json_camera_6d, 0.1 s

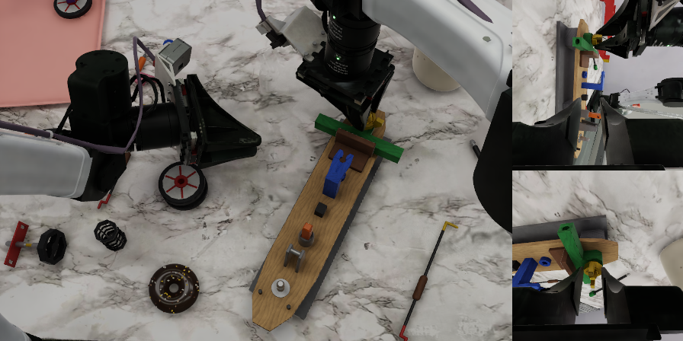R 145 -81 696, 4 41 91, 58 -75 32, 26. L -11 -42 664, 95 -15 27, 20 -38 -90, 25. Camera 697, -5 -41 -91
{"right": {"position": [0.145, -0.081, 0.696], "rotation": [-0.816, -0.514, 0.266, 0.577, -0.752, 0.318], "gripper": 0.026}, "left": {"position": [-0.011, -0.042, 0.664], "rotation": [-0.240, -0.913, 0.329, 0.201, -0.378, -0.903], "gripper": 0.025}}

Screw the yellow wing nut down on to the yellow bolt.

{"right": {"position": [0.148, -0.084, 0.699], "rotation": [-0.507, -0.775, 0.377, 0.861, -0.477, 0.178], "gripper": 0.013}, "left": {"position": [-0.011, -0.042, 0.664], "rotation": [-0.239, -0.913, 0.330, 0.201, -0.379, -0.903], "gripper": 0.025}}
